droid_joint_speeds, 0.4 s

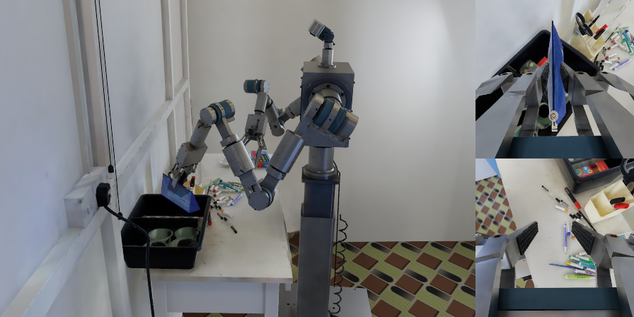R joints 139 -79 -119 -114 64 110 -9, 303 -26 177, 14 56 -82, 97 -25 -1, 64. L joints -117 -81 101 -124 -35 114 10, 521 297 210, 41 -40 -82, -69 -72 0, 20. Camera 83 1828 880, 13 -93 -34, -99 -14 0

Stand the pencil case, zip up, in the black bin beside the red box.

[0.00, 0.00, 0.01, 0.00, 0.01, 0.00, 0.00, 0.29, 0.16, -1.34, 0.42, 0.10, 2.35, 0.10, -0.30, 0.89]
